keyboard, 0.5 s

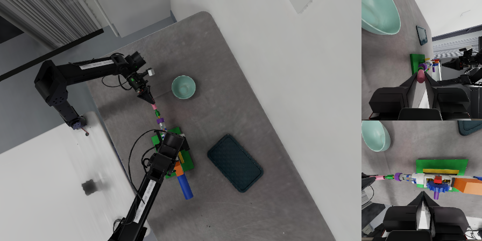R -66 759 -27, -7 98 21, 35 22 -91, 0. L -131 812 176, 60 34 -72, 4 -92 -40, 15. Camera 936, 0 99 11, 100 0 0

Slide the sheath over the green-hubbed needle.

L> d3 f3 s6 x15
